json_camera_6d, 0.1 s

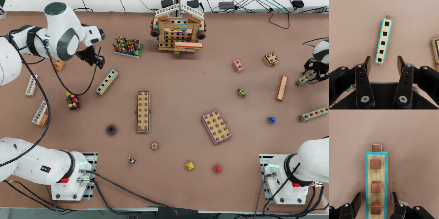R 835 -194 1148, 1 33 94, 54 79 -29, 56. L -332 -215 960, 4 30 95, 93 32 -15, 49. Camera 1044, -1 -33 -95
{"right": {"position": [0.835, -0.194, 1.148], "rotation": [0.839, -0.516, 0.172, 0.544, 0.788, -0.288], "gripper": 0.056}, "left": {"position": [-0.332, -0.215, 0.960], "rotation": [0.352, -0.896, 0.271, 0.935, 0.323, -0.146], "gripper": 0.049}}

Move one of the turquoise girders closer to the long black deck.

{"right": {"position": [0.837, -0.194, 1.148], "rotation": [0.840, -0.514, 0.173, 0.542, 0.790, -0.286], "gripper": 0.055}, "left": {"position": [-0.332, -0.215, 0.959], "rotation": [0.352, -0.896, 0.272, 0.935, 0.323, -0.146], "gripper": 0.049}}
